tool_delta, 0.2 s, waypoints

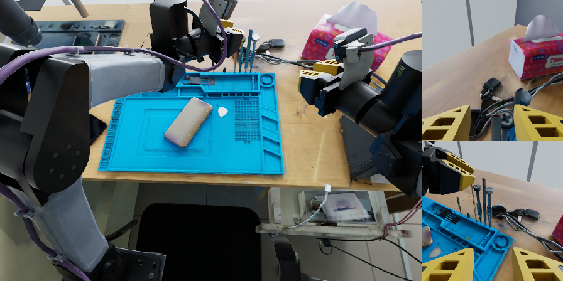R 169 369 307, -45 28 85, 88 1 47, 26. L 28 393 459, 76 25 60, 62 0 -78, 31. Camera 552, -6 91 41, 100 7 0

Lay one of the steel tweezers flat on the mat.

R500500500500500500499 L500500500499500500469
